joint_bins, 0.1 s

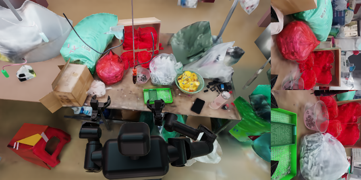R joints -18 -58 49 -134 -68 12 -63, 469 -185 116, 92 -1 -40, -1 -100 0, 94. L joints 1 8 10 -158 16 76 -3, 474 230 242, 96 -14 -25, -15 -99 0, 94. Camera -98 -15 1323, 48 -1 -88, -6 -100 -2

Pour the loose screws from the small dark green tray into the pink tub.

done
